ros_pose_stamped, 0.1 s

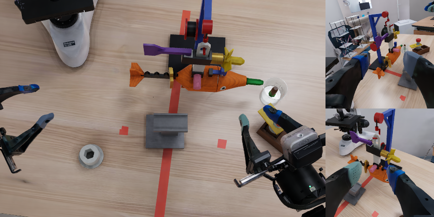R 276 -139 265, 83 54 -17, 54 -84 -1, 37. L 257 205 259, 56 -82 11, -80 -57 -17, 45. Camera 56 -18 910, 31 4 -95, 12 -99 0
right_pose: {position: {x: 0.2758, y: -0.1387, z: 0.2648}, orientation: {x: -0.734, y: -0.213, z: -0.617, w: 0.188}}
right_gripper: {position: 0.0370}
left_pose: {position: {x: 0.2570, y: 0.2049, z: 0.2587}, orientation: {x: 0.561, y: -0.363, z: 0.686, w: 0.289}}
left_gripper: {position: 0.0448}

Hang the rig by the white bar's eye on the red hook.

right_pose: {position: {x: 0.2647, y: -0.1502, z: 0.2629}, orientation: {x: -0.734, y: -0.227, z: -0.609, w: 0.196}}
right_gripper: {position: 0.0384}
left_pose: {position: {x: 0.2569, y: 0.2047, z: 0.2587}, orientation: {x: 0.561, y: -0.363, z: 0.685, w: 0.289}}
left_gripper: {position: 0.0461}
